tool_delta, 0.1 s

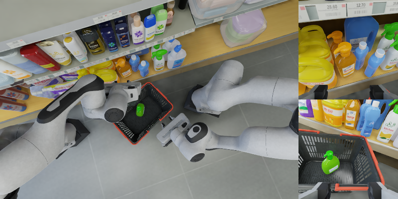R 104 931 42, -40 69 61, 74 -15 66, 45. L -143 792 238, -4 74 67, 100 1 5, 54. Camera 1062, 0 98 18, 100 0 0

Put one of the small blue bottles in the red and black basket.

R464520453510504486499 L504539520505500493501
